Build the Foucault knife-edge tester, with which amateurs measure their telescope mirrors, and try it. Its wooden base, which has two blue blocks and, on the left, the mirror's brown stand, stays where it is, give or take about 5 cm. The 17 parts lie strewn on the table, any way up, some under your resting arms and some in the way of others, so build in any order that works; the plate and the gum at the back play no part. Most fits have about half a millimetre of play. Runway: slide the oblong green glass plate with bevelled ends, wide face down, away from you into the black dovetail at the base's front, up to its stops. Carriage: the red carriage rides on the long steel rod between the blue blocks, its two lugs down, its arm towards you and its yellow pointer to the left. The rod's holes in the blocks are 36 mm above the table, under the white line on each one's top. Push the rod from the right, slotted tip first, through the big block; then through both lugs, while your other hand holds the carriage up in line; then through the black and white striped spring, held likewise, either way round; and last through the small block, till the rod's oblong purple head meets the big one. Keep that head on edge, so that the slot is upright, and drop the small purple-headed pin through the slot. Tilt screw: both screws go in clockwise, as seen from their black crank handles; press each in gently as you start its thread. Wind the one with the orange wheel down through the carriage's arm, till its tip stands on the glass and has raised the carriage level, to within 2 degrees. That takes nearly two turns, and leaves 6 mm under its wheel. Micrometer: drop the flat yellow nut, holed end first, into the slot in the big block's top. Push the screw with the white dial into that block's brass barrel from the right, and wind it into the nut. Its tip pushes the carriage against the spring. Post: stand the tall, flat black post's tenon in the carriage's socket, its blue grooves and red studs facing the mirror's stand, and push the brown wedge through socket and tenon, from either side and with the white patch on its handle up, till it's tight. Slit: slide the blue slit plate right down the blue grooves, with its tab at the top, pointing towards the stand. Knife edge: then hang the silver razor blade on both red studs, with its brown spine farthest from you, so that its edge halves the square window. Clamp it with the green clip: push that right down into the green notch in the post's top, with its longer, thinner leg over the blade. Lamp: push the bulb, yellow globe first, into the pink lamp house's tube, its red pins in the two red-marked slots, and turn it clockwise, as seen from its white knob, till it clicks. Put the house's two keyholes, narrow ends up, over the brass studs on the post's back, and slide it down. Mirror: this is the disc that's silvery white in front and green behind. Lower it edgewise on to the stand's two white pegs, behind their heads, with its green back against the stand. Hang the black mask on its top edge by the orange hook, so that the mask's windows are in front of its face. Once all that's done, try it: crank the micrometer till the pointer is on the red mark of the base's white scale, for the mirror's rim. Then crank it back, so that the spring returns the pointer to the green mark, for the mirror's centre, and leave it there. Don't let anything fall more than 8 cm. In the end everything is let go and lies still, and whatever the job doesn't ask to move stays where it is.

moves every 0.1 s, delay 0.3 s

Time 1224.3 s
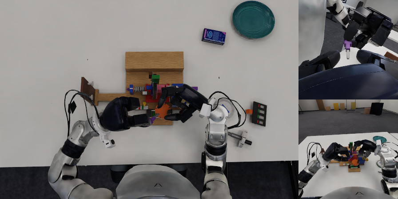C577 R510651274416515448446470579027e552676238 L500651266588547497547412498012e436664232

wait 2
R498501499
R495502497500499501500
R495502497
R494502496
R493502495501498499500
R494502495
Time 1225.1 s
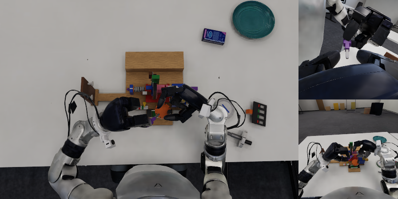C577 R510651274416514448446469579027e552677237 L500650266588547497547412498012e436664232

R493503495
R493503495
R494502496
R494502496
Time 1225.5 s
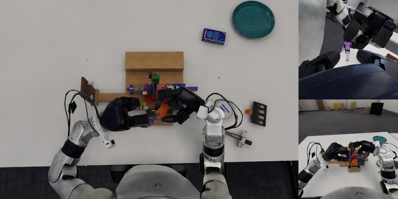C577 R508651273416515447445469578027e551677237 L500650266588547497547412498012e436664232

R493502495
R493502495
R493502495
R493503495
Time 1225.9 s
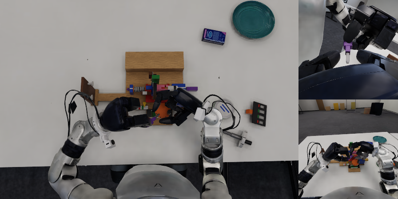C577 R507652272417515447445469577027e550678236 L500650266588547497547412498012e436664232

R494503496
R496502497
R497501498
R498501499
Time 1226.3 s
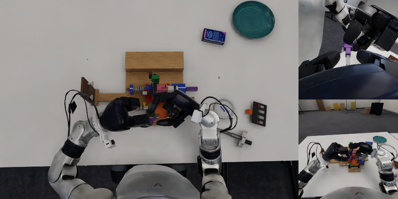C577 R505652270417515447445469578027e550679236 L500650266588547497547412498012e436664232

R498501499
R499501499
hold
R499501500500499500475
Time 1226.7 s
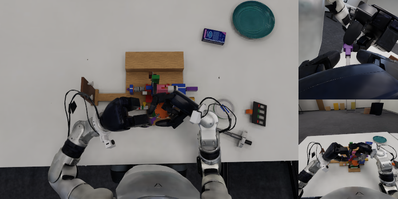C577 R504653270417516447445469577027e549679235 L500650266588547497547412498012e436664232

R499500500500499500475
R500500500500500500485
hold
hold
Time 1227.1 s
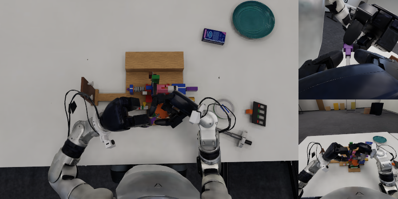C577 R504653270417516447445469577013e549679235 L500650266588547497547412498012e436664232

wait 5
L500500500500500500522
L500500500500500500522
L500500500500500500515
L500500501500499500511
L500500501500499500508
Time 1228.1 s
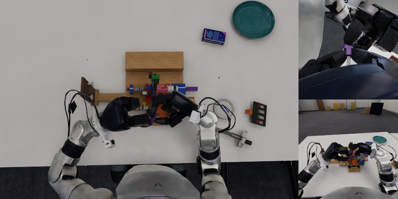C577 R504653270417515447445469577007e549679235 L500650266588547497547412498014e436664232

L500500501500499500506
L500500501500500500505
L500501501500500500505
L499501501500500500505
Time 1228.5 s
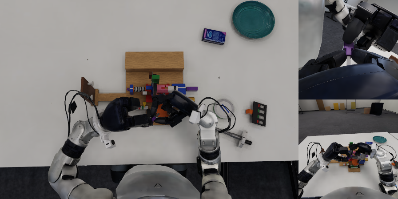C577 R504653270417515447445469577007e549679235 L500650266588547497547412498022e436664232

L499501501500499500505
hold
hold
hold
hold
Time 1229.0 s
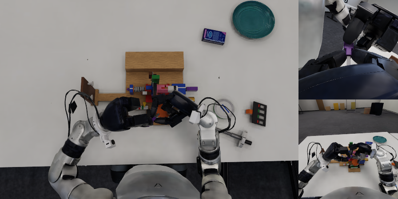C577 R504653270417516447445469577007e549679235 L500650266588547497546411498023e436664232

L490495500
L479489500
L469478510499495499500
L465472522499488498500
L462464537498479495500
